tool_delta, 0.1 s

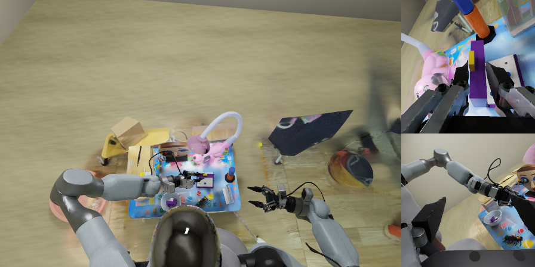R 195 999 233, -97 -11 21, 11 56 82, 82. L -6 1194 376, 83 46 31, -1 57 -82, 22. Camera 1288, -1 88 47, 100 1 0

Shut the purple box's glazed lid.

R500500500500500500500 L504522497500496516501
